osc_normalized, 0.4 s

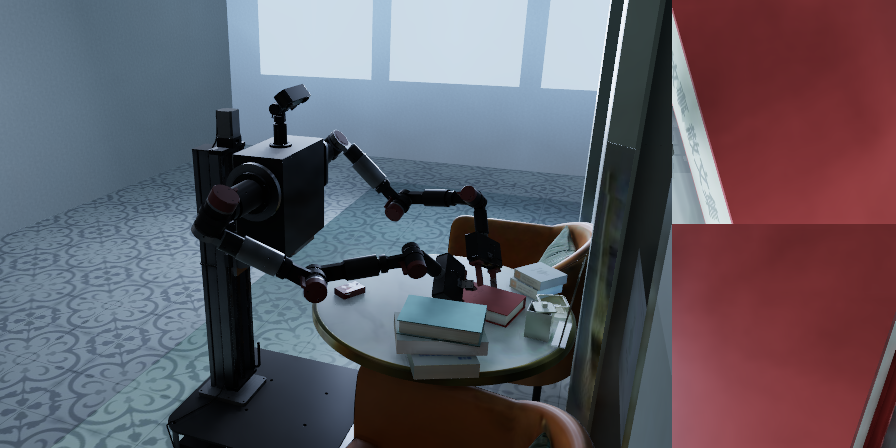R 631 89 50, 53 53 -66, 11 -82 -56, 70. L 660 205 51, 25 -66 -71, -48 -72 50, 70. Base. Head 0 52. Camera 873 -1632 909, -35 87 -34, 93 37 0

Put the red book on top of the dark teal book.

[0.004, 0.028, 0.036, -0.023, 0.009, -0.001, -1.00, -0.014, -0.037, 0.055, 0.012, 0.014, 0.006, -1.00, 0.000, 0.000, 0.000, 0.000, 0.000]
